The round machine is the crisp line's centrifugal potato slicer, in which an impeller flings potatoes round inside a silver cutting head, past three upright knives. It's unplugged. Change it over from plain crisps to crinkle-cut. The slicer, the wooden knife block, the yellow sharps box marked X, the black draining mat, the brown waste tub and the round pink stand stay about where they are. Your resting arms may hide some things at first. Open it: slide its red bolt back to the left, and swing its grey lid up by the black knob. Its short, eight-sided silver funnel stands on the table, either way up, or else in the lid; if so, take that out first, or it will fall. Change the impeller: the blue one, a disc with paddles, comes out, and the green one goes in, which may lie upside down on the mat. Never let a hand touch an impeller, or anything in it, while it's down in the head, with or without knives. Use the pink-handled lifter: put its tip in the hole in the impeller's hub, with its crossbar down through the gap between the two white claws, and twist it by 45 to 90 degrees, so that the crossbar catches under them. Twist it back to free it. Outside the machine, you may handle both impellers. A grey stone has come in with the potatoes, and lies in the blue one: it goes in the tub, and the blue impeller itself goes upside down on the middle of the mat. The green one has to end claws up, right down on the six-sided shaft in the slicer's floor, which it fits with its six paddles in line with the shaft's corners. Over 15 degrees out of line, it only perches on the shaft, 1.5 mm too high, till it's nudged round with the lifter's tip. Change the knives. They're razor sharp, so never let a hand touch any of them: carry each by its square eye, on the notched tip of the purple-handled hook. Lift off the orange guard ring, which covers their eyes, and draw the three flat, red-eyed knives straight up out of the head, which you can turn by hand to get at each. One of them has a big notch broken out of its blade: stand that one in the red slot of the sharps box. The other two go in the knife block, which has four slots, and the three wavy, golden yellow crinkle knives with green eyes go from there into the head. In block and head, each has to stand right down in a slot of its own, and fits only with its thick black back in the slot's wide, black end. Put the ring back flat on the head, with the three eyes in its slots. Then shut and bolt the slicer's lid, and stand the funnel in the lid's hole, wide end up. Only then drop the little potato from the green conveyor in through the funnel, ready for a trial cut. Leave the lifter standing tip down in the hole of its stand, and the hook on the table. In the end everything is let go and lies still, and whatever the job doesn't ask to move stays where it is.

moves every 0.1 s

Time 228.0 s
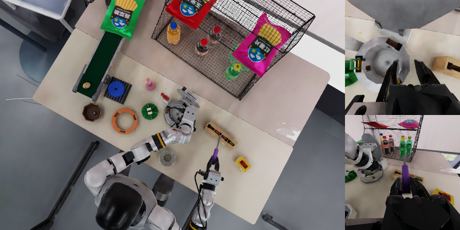C585 R543779233524532592597498475016e515772146 L519806277519583553595500467033e468761238

L498506504
L499501502
L499500502
L499500502501501501467
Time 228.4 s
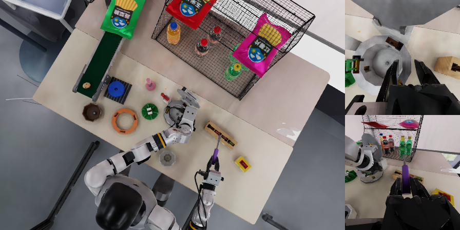C585 R543779233524532592597498475016e515772146 L518808278518583553595500468026e468760238

L499499502501501500467
L501499501501501500481
L502498499500501499482
L500500501500500500482
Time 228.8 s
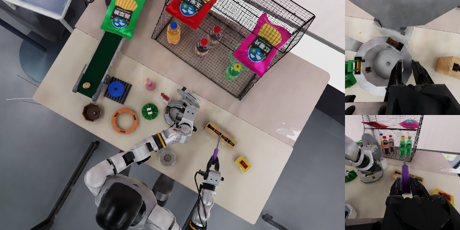C585 R543779233524532592597498475016e515772146 L518808278518583553594501467019e468760238

L501499500500500499482
L500500499500503500490
L500499497500505500490
L500499493500513500490
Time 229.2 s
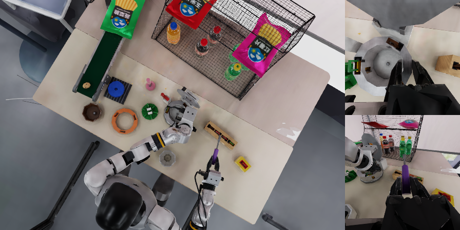C585 R543779233524532592597498475016e515772146 L518808277520582553593501463019e467762239

L499499491500519500490
L499499488500524500490
L498499488500525500490
L497499488500525500490
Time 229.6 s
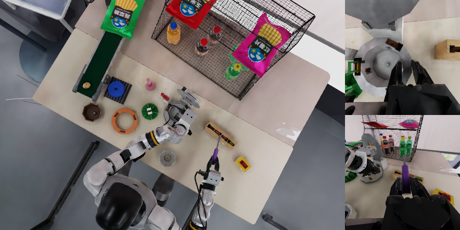C585 R543779233524532592597498475016e515772146 L518808274533582546580501440019e461769241

L495500489500524500490
L494500490500524500490
L494500491500523500490
L493500491499523500490
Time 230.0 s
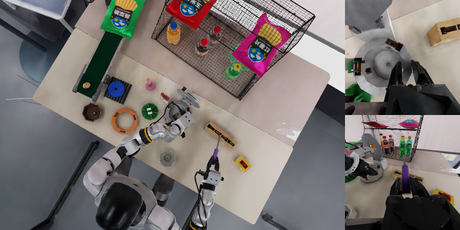C585 R543779233524532592597498475016e515772146 L516808271545582535559502419019e455771245

L492500492499523500490
L492500492499523500490
L493500491499523500490
L491500494500522500490
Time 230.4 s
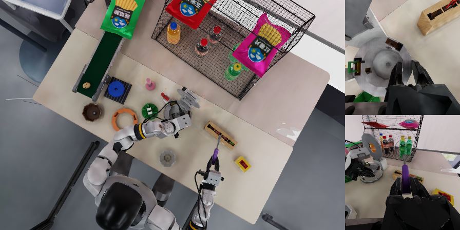C585 R543779233524532592597498475016e515772146 L513808268553582521535502406019e449768251

L490500495500522500490
L490501495499522501490
L489501496499523501490
L490501496499523500490
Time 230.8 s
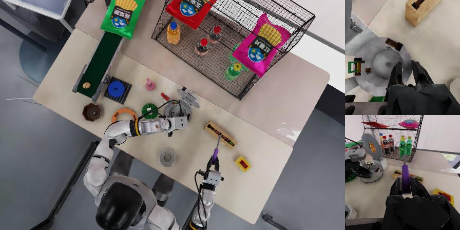C585 R543779233524532592597498475016e515772146 L510808267556583505507502400019e444764256

L490500496499523500490
L489500500499521500490
L490500500499520500490
L494500500498514500490
